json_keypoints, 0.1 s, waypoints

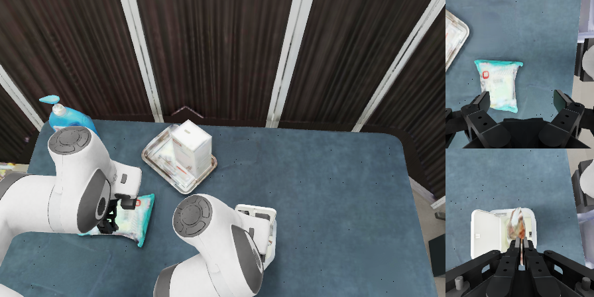R 266 -69 315, 13 -33 -93, -98 11 -18, 3. L 325 258 312, -3 0 -100, -100 -1 3, 85. Camera 57 -13 1129, 49 2 -87, 6 -100 1
{"right": {"points": [250.2, -28.8, 427.1, 277.1, -69.7, 317.0, 255.0, -67.3, 313.0]}, "left": {"points": [328.5, 257.7, 432.3, 272.1, 257.9, 314.0, 377.0, 258.5, 310.6]}}

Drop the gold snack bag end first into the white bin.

{"right": {"points": [277.2, -31.2, 348.0, 301.0, -71.7, 237.1, 281.0, -69.3, 233.8]}, "left": {"points": [328.4, 257.7, 432.2, 272.0, 257.9, 314.0, 376.9, 258.5, 310.5]}}
